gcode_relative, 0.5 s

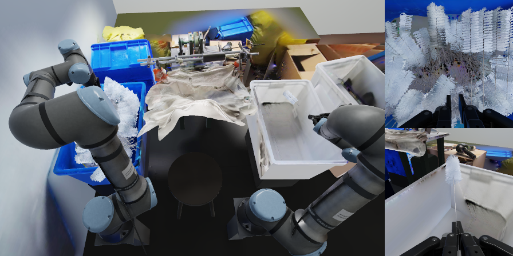R 457 -686 92, 72 46 -53, 54 -84 0, 4. L 594 429 168, 1 -3 -100, 100 -4 1, 15. Camera -174 -28 994, 55 -2 -83, -5 -100 -1

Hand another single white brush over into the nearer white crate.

T1 G91 G1 X0.1 Y-0.1 Z0.3 A0.0 B0.0 C0.0 S0.1
T2 G91 G1 X-6.6 Y11.3 Z-8.1 A0.4 B0.1 C0.5 S15.1
